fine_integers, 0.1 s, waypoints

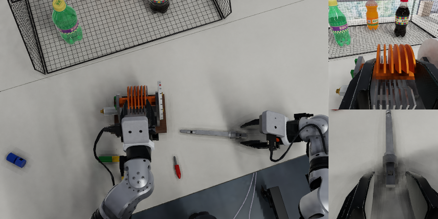R 284 -208 20, 21 82 -54, 97 -24 1, 35. L 363 33 135, 98 -10 -17, -11 -99 0, 38. Camera 87 22 917, 31 -5 -95, -17 -99 0
28426,-20823,2030,-18379,-14383,-10153,3509,36315,3316,13523,23534,-1292,19752,3841

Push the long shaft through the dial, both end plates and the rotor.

28542,-20023,1410,-18376,-14361,-10162,3411,36291,3241,13567,23377,-1185,19846,0
